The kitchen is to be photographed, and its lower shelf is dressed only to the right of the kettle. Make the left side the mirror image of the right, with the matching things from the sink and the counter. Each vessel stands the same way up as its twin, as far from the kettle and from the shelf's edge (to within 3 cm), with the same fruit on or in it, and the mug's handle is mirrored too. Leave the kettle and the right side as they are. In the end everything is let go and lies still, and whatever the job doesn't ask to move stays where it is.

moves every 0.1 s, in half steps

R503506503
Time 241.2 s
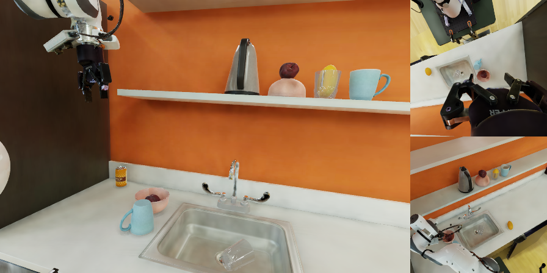C509 R413506412513599492417515553087e416437298

R504512507
R513530515499496501500
R520546525497494500500
R536582541497488500500
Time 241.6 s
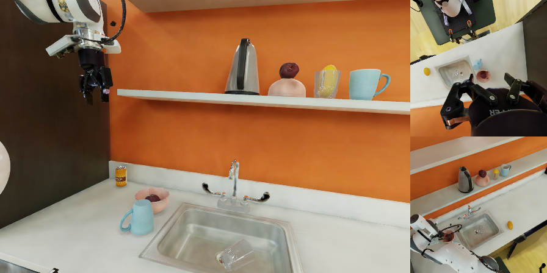C509 R414510413512599491416515552087e417437300

R549608553497484500500
R561632563497480503500
R566644567497478503500
R570648569500478503500
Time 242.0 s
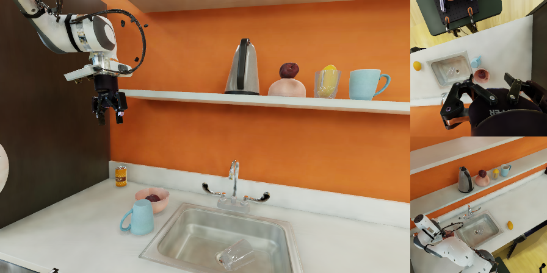C509 R421529422512599491412515544087e420438310

R567646569501478504500
R566644567503480506500
R566642567504480504500
R567642569506482506500
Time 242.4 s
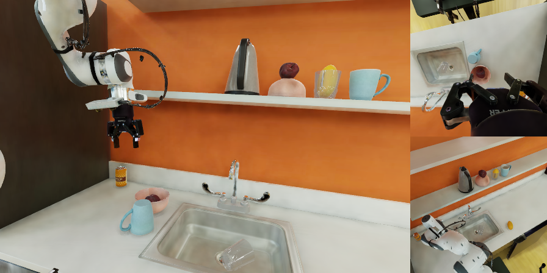C509 R430551432510599493407511536087e425442324

R567642569507484507500
R569640567507488510500
R571638570507490510500
R566622570507494510500
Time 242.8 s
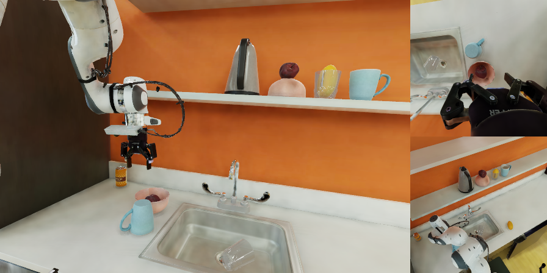C509 R440573440505600497405506532087e432449336

R562608569506496508500
R549584559506498506500
R540566553506500506500
R530542541
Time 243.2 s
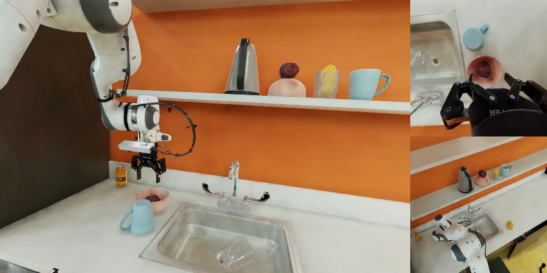C509 R446586446501600498405501532087e438457346

R524528532
R517512522
R513504518
R510500513
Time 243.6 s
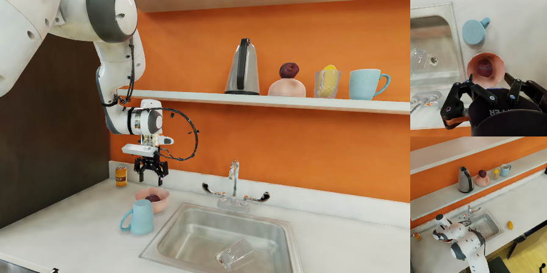C509 R447589448500600499405500533087e439460348

R510498510
R510498510
R510498510
R510500507
R507502504
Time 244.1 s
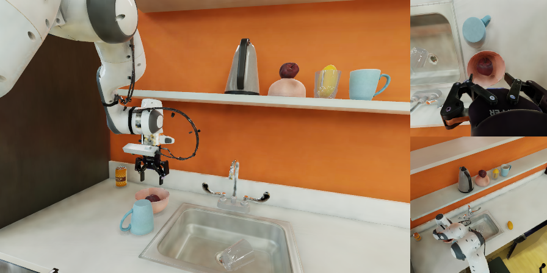C509 R448589449500600500405500532087e439460349

R506502503
hold
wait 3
R499506499
R499512499
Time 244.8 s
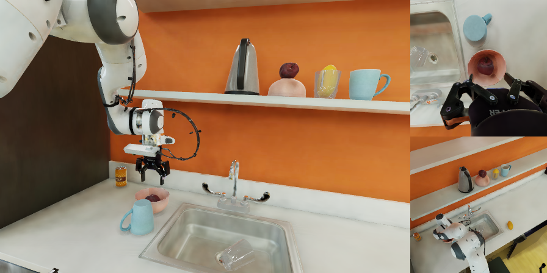C509 R449589450500600500405500532087e440461349

R500536500
R501558501
R501578501
R500590503
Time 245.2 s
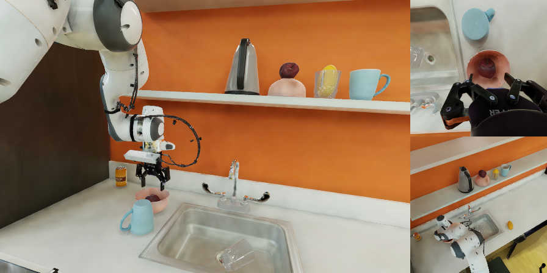C509 R449597449500600500405500531087e441464352

R499584504
R497574506
R497558506
R496544507
